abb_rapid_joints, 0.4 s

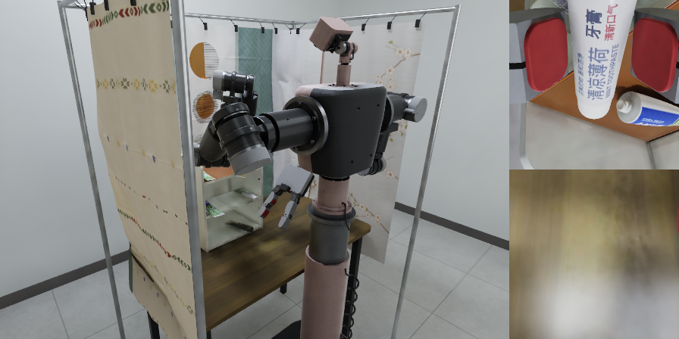R joints -86 96 90 -97 35 99 -85, 297 3 121, 0 66 -75, 100 1 1, 106. L joints -142 -102 -70 125 -21 -142 0, 379 91 367, 47 -29 -83, 69 71 14, 24. Camera -596 848 805, 72 -60 -34, -64 -77 0
T_ROB_R: MoveAbsJ [-86.1,96.3,89.8,-96.9,35.1,98.6,-85.4], vmax, fine, tool0;
T_ROB_R: g_MoveTo 105.7;
T_ROB_L: MoveAbsJ [-142.1,-102.2,-70.3,124.8,-20.5,-141.5,0.1], vmax, fine, tool0;
T_ROB_L: g_MoveTo 24.3;

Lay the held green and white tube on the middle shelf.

T_ROB_R: MoveAbsJ [-86.6,96.2,89.8,-97.1,35.2,98.5,-85.5], vmax, fine, tool0;
T_ROB_R: g_MoveTo 106.0;
T_ROB_L: MoveAbsJ [-141.8,-101.9,-70.9,126.3,-22.3,-142.7,2.2], vmax, fine, tool0;
T_ROB_L: g_MoveTo 23.6;
